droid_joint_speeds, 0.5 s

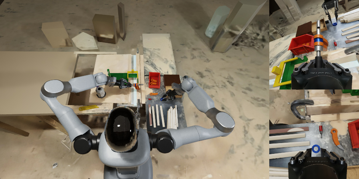R joints -123 -15 76 98 40 -12 -67, 412 -314 71, 5 49 -87, 100 -10 0, 26. L joints 128 52 -71 -99 -70 -8 24, 514 -37 138, 19 -78 -59, -93 6 -37, 20. Camera -161 -40 1215, 51 -2 -86, -2 -100 2

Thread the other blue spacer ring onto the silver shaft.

[-0.27, 0.09, 0.14, -0.06, 1.02, 0.57, 0.27, 0.88, 0.00, 0.00, 0.00, 0.00, 0.00, 0.00, 0.00, 1.00]
